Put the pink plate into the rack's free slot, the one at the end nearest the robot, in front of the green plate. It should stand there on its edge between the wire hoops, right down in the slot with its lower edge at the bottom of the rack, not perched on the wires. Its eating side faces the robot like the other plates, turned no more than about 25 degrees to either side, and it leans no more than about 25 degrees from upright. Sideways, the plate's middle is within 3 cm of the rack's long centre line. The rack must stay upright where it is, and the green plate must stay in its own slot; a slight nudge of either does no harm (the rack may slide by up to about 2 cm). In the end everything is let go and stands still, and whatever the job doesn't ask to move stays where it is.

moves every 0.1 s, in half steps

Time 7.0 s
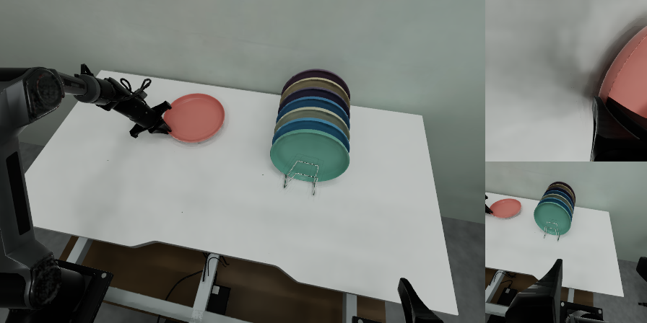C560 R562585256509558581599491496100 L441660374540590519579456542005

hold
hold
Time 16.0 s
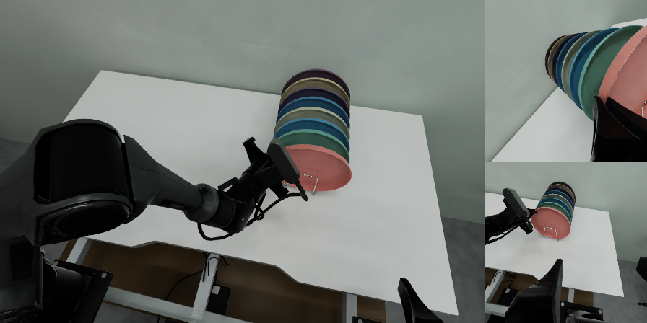C560 R562585256509558581599491496100 L524623330554531578554558439004

L492508501
L496504501
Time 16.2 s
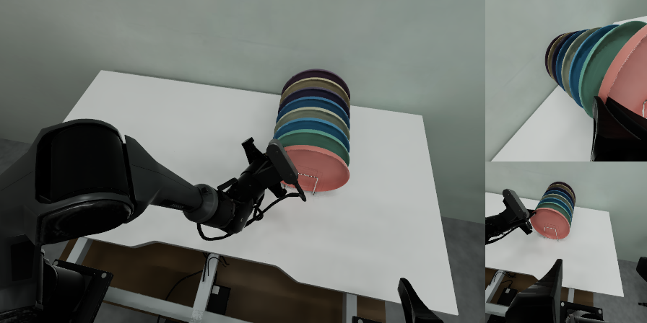C560 R562585256509558581599491496100 L523624330554532578554558439004

hold
hold
hold
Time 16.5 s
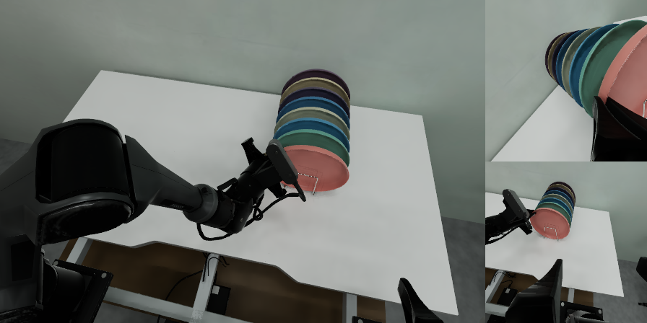C560 R562585256509558581599491496100 L523624330554532578554558439004

L500500500500500500523
L500500500500500500523
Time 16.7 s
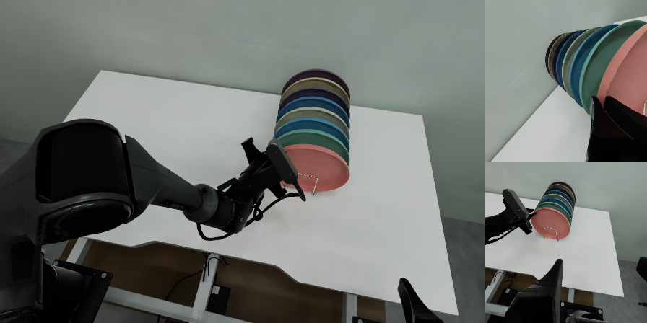C560 R562585256509558581599491496100 L523624330554531578554558439018

L500500500500500500515
hold
